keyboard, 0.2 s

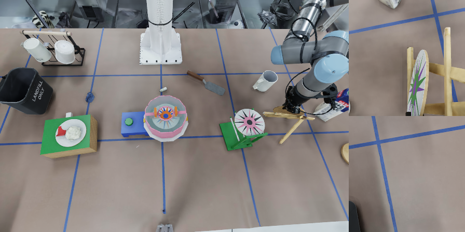R -891 616 370, -3 99 11, -99 -4 12, 87. L 556 678 371, 19 98 8, -10 10 -99, 12. Camera 823, 4 91 42, 100 -4 0

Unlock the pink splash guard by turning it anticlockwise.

L> a2 r8 s1
